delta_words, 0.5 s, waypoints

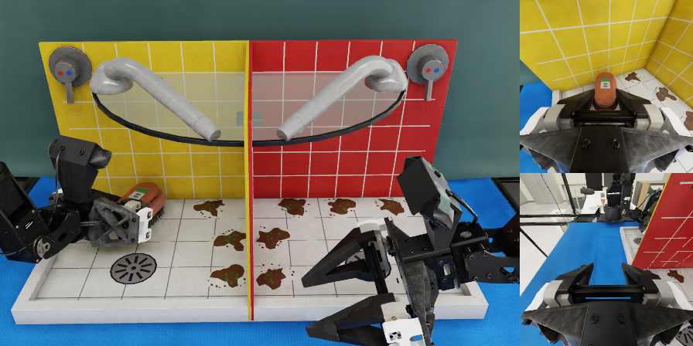R 55 377 362, -95 31 0, 0 -1 100, 61. L -202 449 638, 35 33 88, 93 0 -37, 44. Camera 508, 0 52 85, 100 0 0

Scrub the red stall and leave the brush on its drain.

R right 0 open 1 L right 69 up 2 away 4 cw 11 close 44
